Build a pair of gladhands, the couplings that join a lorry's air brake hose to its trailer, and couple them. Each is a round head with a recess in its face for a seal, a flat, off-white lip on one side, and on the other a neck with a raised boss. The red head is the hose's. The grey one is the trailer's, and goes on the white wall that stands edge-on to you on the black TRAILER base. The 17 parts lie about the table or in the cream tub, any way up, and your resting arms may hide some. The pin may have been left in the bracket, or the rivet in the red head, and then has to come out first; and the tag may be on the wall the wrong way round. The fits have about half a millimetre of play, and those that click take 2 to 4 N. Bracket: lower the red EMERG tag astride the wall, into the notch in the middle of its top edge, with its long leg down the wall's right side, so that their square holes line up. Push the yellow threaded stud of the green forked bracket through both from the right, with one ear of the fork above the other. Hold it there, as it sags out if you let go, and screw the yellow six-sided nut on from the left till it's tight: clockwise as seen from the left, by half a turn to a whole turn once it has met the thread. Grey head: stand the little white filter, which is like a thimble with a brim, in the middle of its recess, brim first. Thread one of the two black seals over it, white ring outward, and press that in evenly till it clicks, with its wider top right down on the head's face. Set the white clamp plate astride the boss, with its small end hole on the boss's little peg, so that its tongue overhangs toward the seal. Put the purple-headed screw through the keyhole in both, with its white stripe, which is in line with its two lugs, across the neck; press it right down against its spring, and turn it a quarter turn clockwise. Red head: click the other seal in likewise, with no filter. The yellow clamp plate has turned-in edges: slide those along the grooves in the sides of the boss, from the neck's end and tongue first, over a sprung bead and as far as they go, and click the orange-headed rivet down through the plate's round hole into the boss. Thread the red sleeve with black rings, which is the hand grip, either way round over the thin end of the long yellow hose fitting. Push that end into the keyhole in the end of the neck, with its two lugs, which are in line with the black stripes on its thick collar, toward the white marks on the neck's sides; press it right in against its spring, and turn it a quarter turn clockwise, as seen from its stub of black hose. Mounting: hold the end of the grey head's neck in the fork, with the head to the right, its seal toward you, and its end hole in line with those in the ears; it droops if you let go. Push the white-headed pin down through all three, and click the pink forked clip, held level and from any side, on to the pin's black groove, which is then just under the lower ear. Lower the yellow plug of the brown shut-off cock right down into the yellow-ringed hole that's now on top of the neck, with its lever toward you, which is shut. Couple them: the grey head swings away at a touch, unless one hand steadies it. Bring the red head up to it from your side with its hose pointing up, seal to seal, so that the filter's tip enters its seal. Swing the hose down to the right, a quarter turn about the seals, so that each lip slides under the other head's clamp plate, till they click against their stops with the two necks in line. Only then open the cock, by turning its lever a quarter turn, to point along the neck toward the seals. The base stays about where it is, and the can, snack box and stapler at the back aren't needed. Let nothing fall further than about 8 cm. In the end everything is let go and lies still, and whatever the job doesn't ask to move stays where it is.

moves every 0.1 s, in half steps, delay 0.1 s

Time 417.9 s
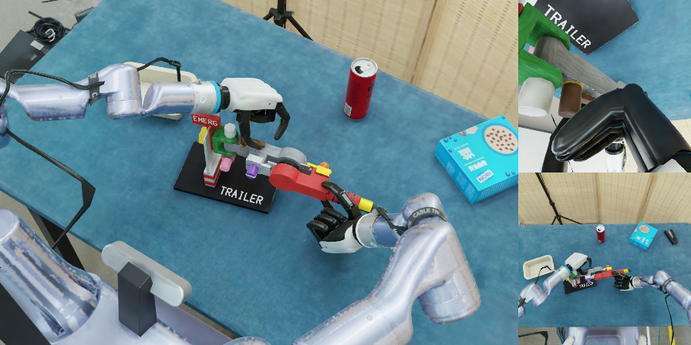C557 R529755408481494598491600505032e552669323 L503745428536576447583500556033e395689403

R502500499500500500519
R502500499500500500516
R506502499500502500509
R507502500501502497505
R506502499
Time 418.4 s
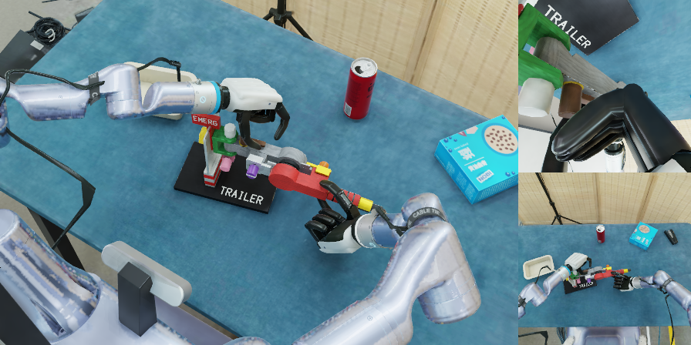C557 R528755407481494598490599505040e552669323 L503745428536576447583500556033e395689403

R506500499
R504500500
hold
hold
hold
hold
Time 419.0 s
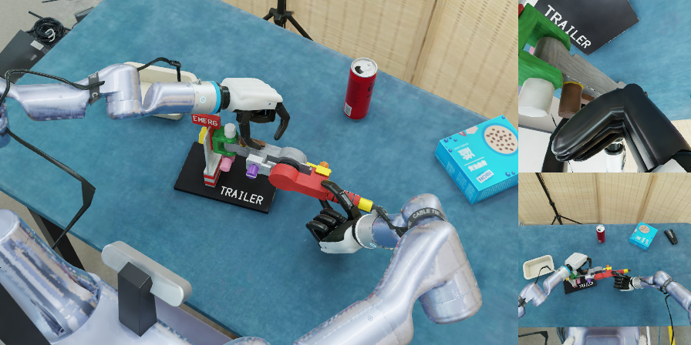C557 R529755407481493598491599505040e552669323 L503745428536576447583500556033e395689403

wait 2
R491500489 L499488498
R485500479 L499476498
R480502468 L500462496
R482500464 L500456496
R485486446 L499436494
R495470430 L496420490
